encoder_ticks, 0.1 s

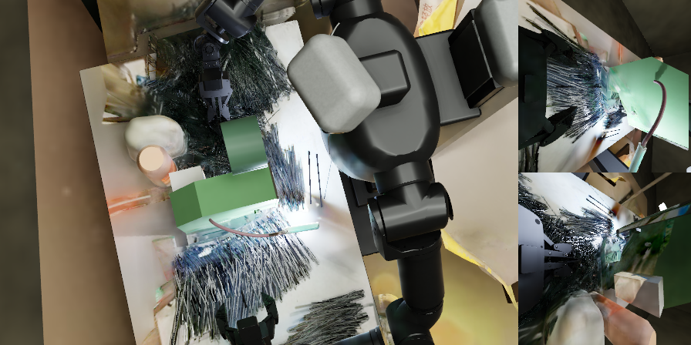R joints 3 -54 29 -108 -11 11 47, 311 -132 69, 10 74 -67, 99 -14 0, 0. L joints 1 47 -1 -81 4 -11 -84, 357 308 108, 3 -75 -67, -100 -4 -1, 92. Camera 306 282 1739, -4 -16 -99, -97 24 0
2080,1435,2383,814,1921,2168,2588,0,2060,2583,2040,1131,2096,1923,1094,92

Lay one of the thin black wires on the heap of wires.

2076,1445,2390,829,1929,2160,2588,0,2060,2583,2040,1131,2096,1923,1094,92
